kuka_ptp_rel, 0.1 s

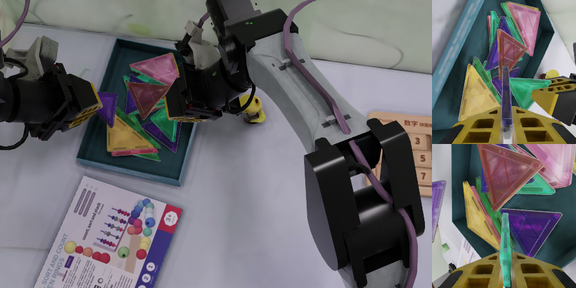R joints 28 136 112 -56 -41 14, 383 97 61, -19 64 -74, 23 -71 -67, 5. L joints 16 101 65 -40 43 -22, 370 215 93, 36 -61 -71, 38 -60 71, 4. Camera 56 -2 817, 35 4 -94, 11 -99 0

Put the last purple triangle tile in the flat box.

R: PTP_REL {A1 -0.11, A2 -0.09, A3 -0.14, A4 0.07, A5 -0.04, A6 -0.07}
R: GRIP(0.0)
L: GRIP(0.0)
